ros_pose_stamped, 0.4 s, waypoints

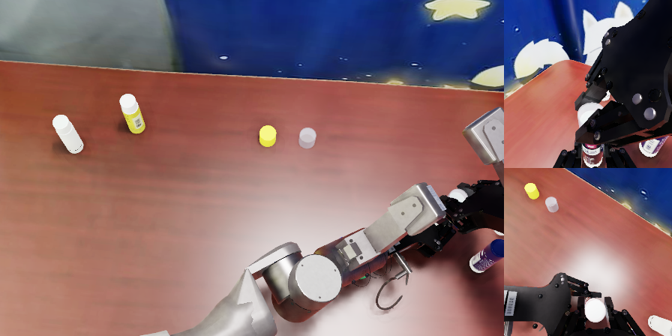R 469 -223 107, 44 37 -82, 64 -77 0, 24. L 468 -226 47, 54 -77 -34, -82 -57 -1, 24. Camera 150 14 966, 36 4 -93, 11 -99 0
right_pose: {position: {x: 0.4694, y: -0.2234, z: 0.1072}, orientation: {x: -0.896, y: -0.325, z: -0.285, w: 0.101}}
right_gripper: {position: 0.0242}
left_pose: {position: {x: 0.4678, y: -0.2258, z: 0.0474}, orientation: {x: 0.726, y: -0.380, z: 0.510, w: 0.262}}
left_gripper: {position: 0.0241}

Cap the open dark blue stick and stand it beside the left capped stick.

right_pose: {position: {x: 0.4658, y: -0.2259, z: 0.0893}, orientation: {x: -0.897, y: -0.325, z: -0.281, w: 0.100}}
right_gripper: {position: 0.0000}
left_pose: {position: {x: 0.4668, y: -0.2261, z: 0.0415}, orientation: {x: 0.727, y: -0.377, z: 0.510, w: 0.264}}
left_gripper: {position: 0.0000}
